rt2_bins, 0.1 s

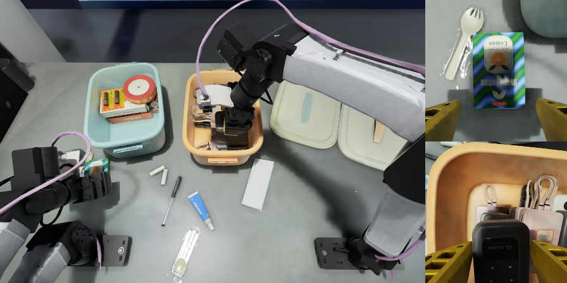R 310 -9 163, 6 34 -94, 99 10 10, 60. L 160 372 49, 44 10 -89, 21 -98 0, 82. Camera -8 23 608, 49 1 -87, 1 -100 0

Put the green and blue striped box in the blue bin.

0 143 128 127 128 126 119 202 128 128 121 127 128 128 37
